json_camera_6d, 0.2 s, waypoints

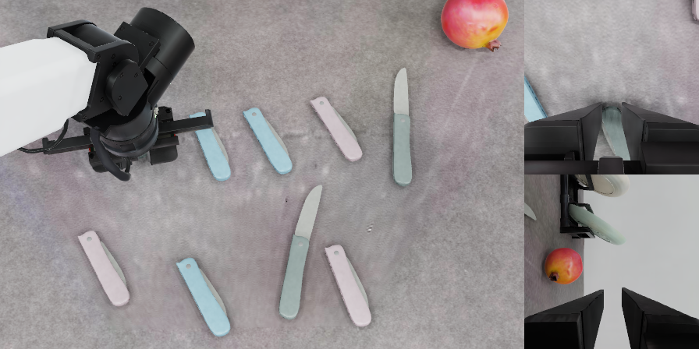R 289 -75 679, -34 -85 39, 2 -42 -91, 17. L -138 -22 785, -5 25 97, -98 17 -10, 18. Camera 723, 2 -41 -91
{"right": {"position": [0.289, -0.075, 0.679], "rotation": [-0.938, 0.304, -0.163, 0.021, -0.421, -0.907], "gripper": 0.017}, "left": {"position": [-0.138, -0.022, 0.785], "rotation": [0.187, 0.954, -0.232, -0.981, 0.169, -0.098], "gripper": 0.018}}

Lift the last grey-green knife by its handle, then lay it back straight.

{"right": {"position": [0.286, -0.074, 0.679], "rotation": [-0.938, 0.304, -0.164, 0.022, -0.421, -0.907], "gripper": 0.017}, "left": {"position": [-0.139, -0.021, 0.781], "rotation": [0.186, 0.953, -0.240, -0.981, 0.167, -0.099], "gripper": 0.000}}
